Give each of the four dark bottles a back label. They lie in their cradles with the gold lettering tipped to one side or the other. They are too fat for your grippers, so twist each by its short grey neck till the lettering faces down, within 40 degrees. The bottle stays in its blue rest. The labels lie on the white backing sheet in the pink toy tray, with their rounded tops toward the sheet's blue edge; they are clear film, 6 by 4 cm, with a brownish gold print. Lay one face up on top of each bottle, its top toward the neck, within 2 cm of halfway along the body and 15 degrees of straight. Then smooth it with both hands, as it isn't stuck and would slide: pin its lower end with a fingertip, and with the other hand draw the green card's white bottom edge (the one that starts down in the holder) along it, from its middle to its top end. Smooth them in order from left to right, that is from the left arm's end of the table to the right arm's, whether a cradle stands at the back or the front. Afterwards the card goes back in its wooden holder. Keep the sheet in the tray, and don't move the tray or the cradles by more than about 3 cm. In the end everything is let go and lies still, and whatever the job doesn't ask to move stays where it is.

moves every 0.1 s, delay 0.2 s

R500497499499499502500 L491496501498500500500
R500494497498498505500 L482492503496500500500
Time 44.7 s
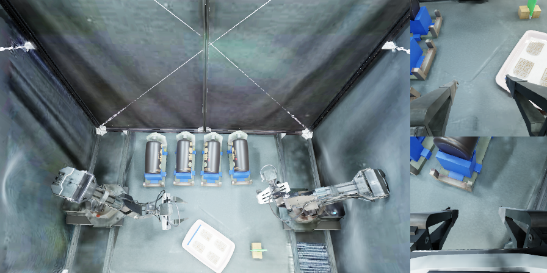C564 R570791325482586548407501463062 L480790299591541508506505400061

R500484498497499511500 L469482519491496500500
R500475499495499516500 L459475536486491499500
R493469521494510510500 L458474558482482499500
R487466542493521502500 L460477568481477500500
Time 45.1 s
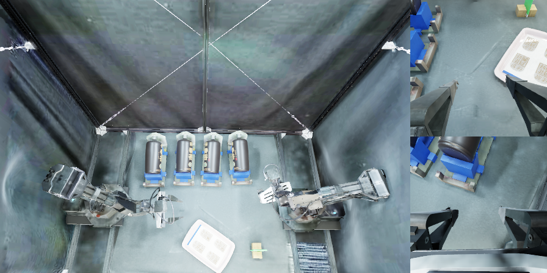C564 R570787324474585546408492463062 L473787302590543506507499400061

R477467562491526498493 L463480573481473503491
R472471569489522497493 L465482575482471505491
R468477573488515500490 L468483576481469507490
R466479575489509503493 L472479578480468507494
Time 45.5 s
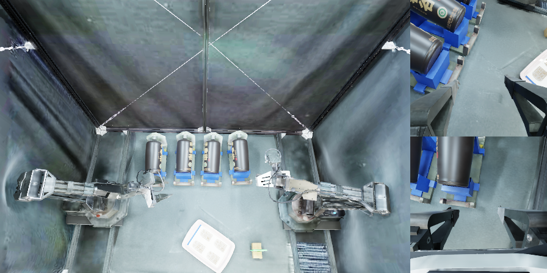C564 R566778338483589543402488485057 L459779325585548521535477409056

R465482577491502507500 L474479579479468510500
R465484578493498509500 L473480579479470512500
R466491578495496510500 L473483580478472514500
R466497576496495510500 L473486581477474513500
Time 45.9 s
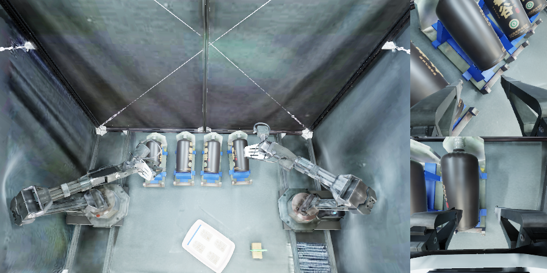C564 R557774364487595530401487496049 L449775351567565536569463438048

R473508558496495508500 L474495578477476513500
R480515541496496506500 L475504574478479512500
R486511522498497504500 L483512552482486510500
R489504511500497503500 L490517533486492508500
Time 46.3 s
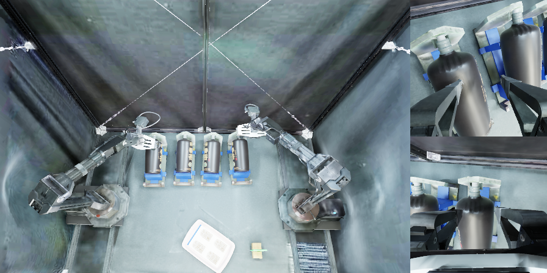C564 R549779388478596519402479492049 L438775380539587529592466478048

R491494506502498503500 L497511517492496504500
R493490506503499503500 L499502510497498501500
R494487506503499503500 L500495508
R494487505503499503500 L500493508
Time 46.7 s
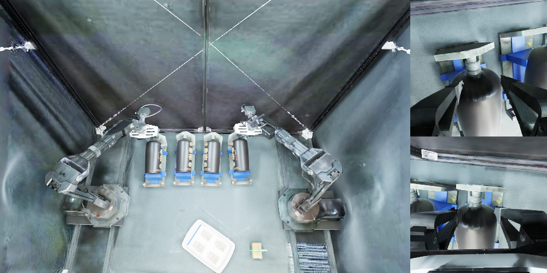C564 R547783389478596515403479491049 L436782386530594518595472488048

R495487505503500503500 L501492508
R496490503503500502500 L500492508
R497491502503500502500 L500491507
R498492502 L500494506
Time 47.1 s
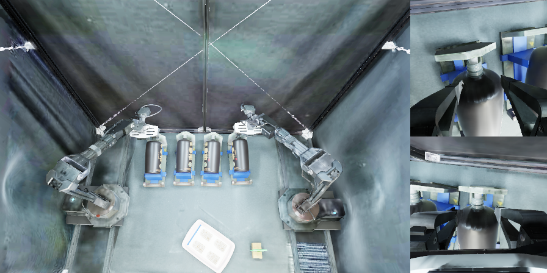C564 R546782390477596516403478490049 L436781387530594518595472488048

R498495500 L501495503
R499497499 L501497502
hold
hold
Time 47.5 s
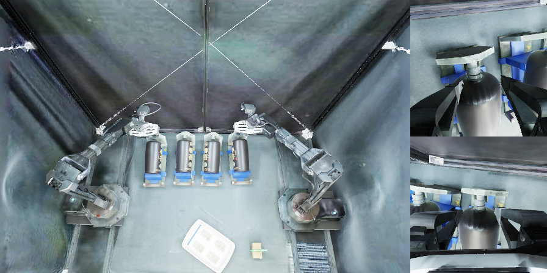C564 R546781391475595518403477490049 L436780388530593519595471489048

hold
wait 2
R500505500 L500504500
R500510500 L500509500
R501518499 L499516500
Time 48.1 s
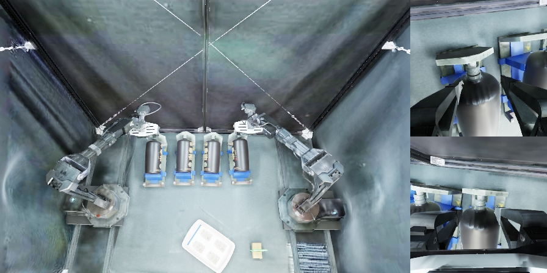C564 R546780391475595519403476490049 L436780389531593520595471489048

R502526498 L498525497
R502525497 L497524496
R502522497497499498500 L498519496
R502516497497499498500 L498513496
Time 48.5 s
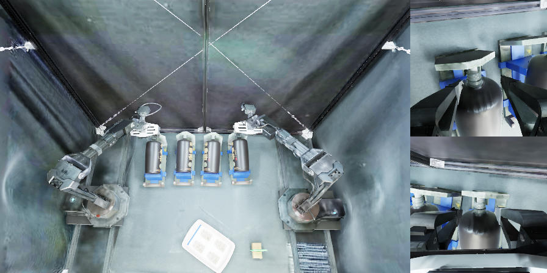C564 R546783392474594521404476490049 L437783390532592521595470490048

R501513496497499498500 L497510495
R502512497 L497509495
R502511497 L497508495
R502511497 L497508496
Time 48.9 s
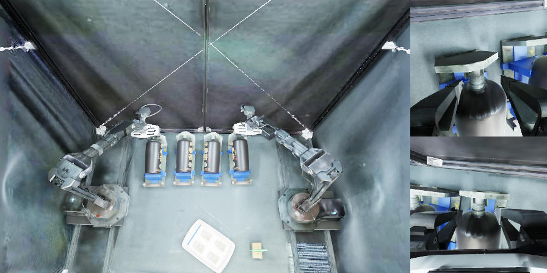C564 R545785392474594520404476490049 L437785390532592521595470490048

R503511497 L497508495
R502508497 L498505496
R501504498 L499503498
R501503499 L500502499
hold
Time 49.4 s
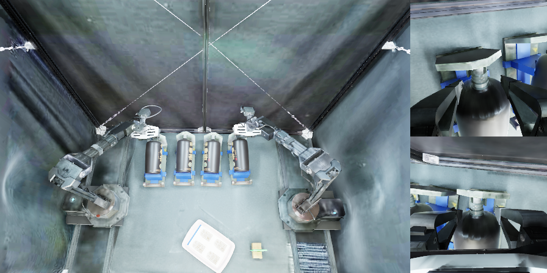C564 R546787391475595518403477490049 L436787389531593520595471489048

R500500500500500500463 L500500499500500500464
R499500500501500500463 L500500500500500500464
R501500500500500500477 L501499500500500500477
R502500499500500500489 L500499500500500501488
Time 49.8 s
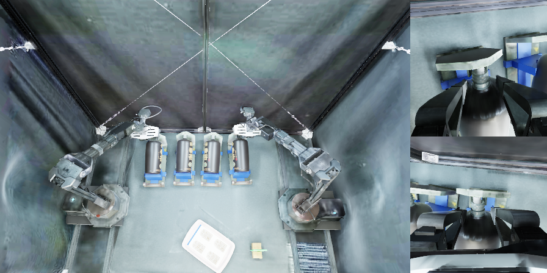C564 R545787391475595518403476490030 L436787389531593520595471490030

R502500499500500500489 L501499499500500501488
R501501498499500499489 L500499500500500500488
hold
hold
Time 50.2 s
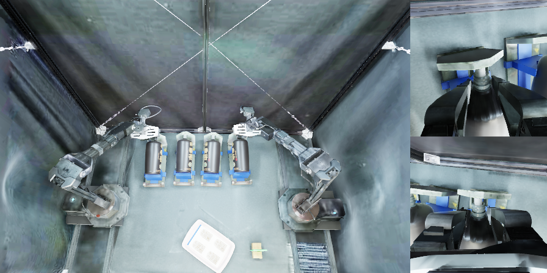C564 R545787391474595519403476490024 L436787389530593520595471491024

R502501499
hold
R502501499
R502501499
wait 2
R502501499
hold
R502501499
R502501499
R502501500500501498490 L500500500500499504490
R502501500500501495490 L500500500500499508490
R502501499500503487490 L501499500501496519490
R501501499501504480490 L502500500501494528490
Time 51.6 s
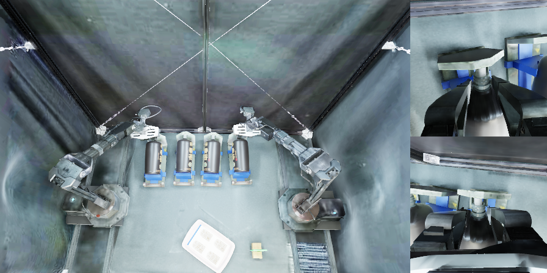C564 R545787391475595519403477490024 L435787389528594520596473491024

R500499499502506470490 L503498500501494536490
R499497499502507462490 L503496500501494540490
R499496498503508458490 L503494499502493539490
R498494498504508458490 L503493499502492538490
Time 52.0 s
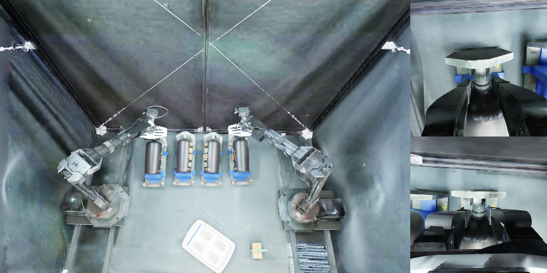C564 R546787391502598520400503497024 L435787389494598521600507498024

R497492499504506466490 L503494499502494528490
R497492499503505473490 L503495500502496518490
R497492499502504484490 L501496499502497508490
R497492499502502491490 L501496499502498504490
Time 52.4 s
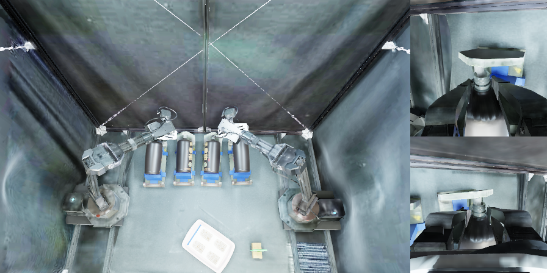C564 R546787391552583519414552506024 L436786389453586520588547505024

R497492499502501496490 L501496500502499501525
R497492500 L501496500502499501525
R497493500 L502497500502499500518
R496492500 L501497502
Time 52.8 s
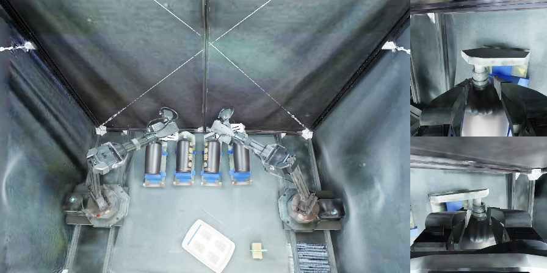C564 R546787391559579519419558507024 L436786388450584520586550506037

R496492500 L501498502
R497493500 L500498502
R497495500
R498496500501500501525 L501498500
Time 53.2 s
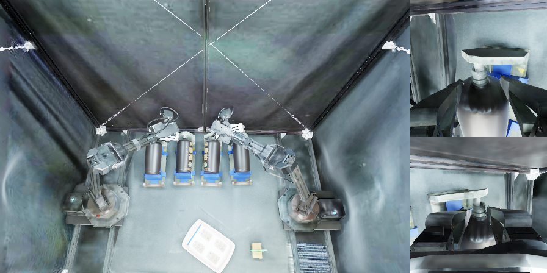C564 R546786390559578519420559508024 L436786388449584521586550506047

R498496501501500501525 L502496500
R497495500501500501518 L502496500500501493500
R497493500 L501496499500503487500
R499496501500497514500 L498499499499507471500
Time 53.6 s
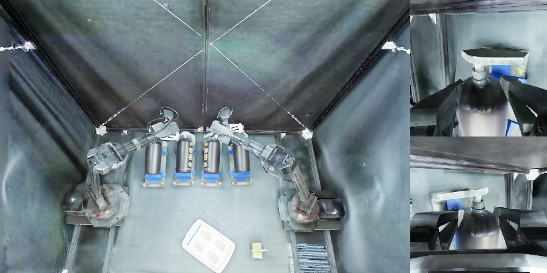C564 R545785390559578520419559508047 L437785388451585521587549507047

R501499501498494526500 L492503500499509459500
R505502503497492539500 L491505502499508454500
R511507505496492545500 L491507501499507454500
R510509505497493543500 L495506499499505463500
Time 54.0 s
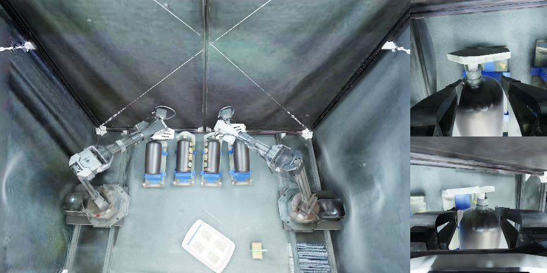C564 R543784389541588522409542502048 L438785388485596522599516497047

R507510504497494539500 L498505499500503472500
R503510500497497527500 L501504498499501482500
R502508500498499517500 L501503497499501489500
R501506499498500508500 L499502498499500494500
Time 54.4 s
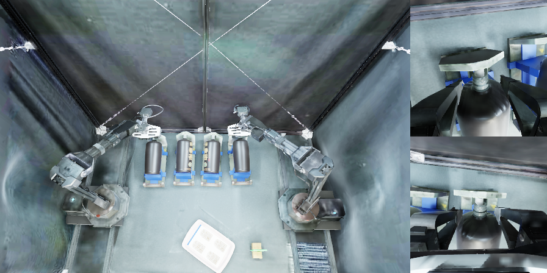C564 R546786391489597520401491491048 L436787389529594520596473489047

R501505498499501504500 L498503498499500497500
R502504499 L498503498
R504504500 L498503498
R504504500 L497503498
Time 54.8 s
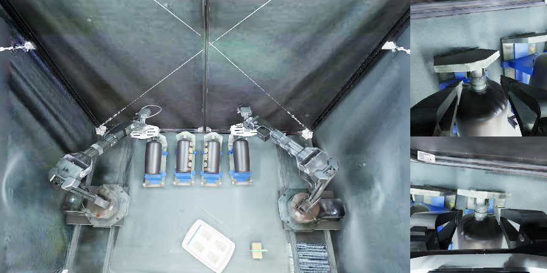C564 R545787391483597519402484490048 L436787389533592519594469489047

R503504500 L498502499
R504503501
R502501501
hold
